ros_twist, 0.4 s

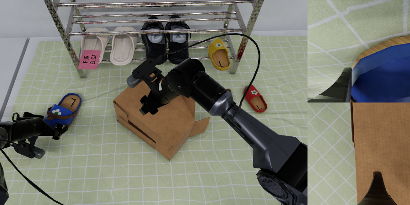R 382 44 202, 30 31 -91, 72 -69 0, 50. L 406 400 33, 57 -25 -79, 39 92 -1, 99. Camera 6 50 777, 54 -2 -84, -3 -100 0

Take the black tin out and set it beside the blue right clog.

right_twist: {linear: {x: 0.000, y: 0.000, z: 0.000}, angular: {x: 0.00, y: 0.00, z: 0.00}}
right_gripper: {position: 0.050}
left_twist: {linear: {x: 0.005, y: -0.003, z: -0.012}, angular: {x: 0.00, y: 0.00, z: 0.00}}
left_gripper: {position: 0.099}
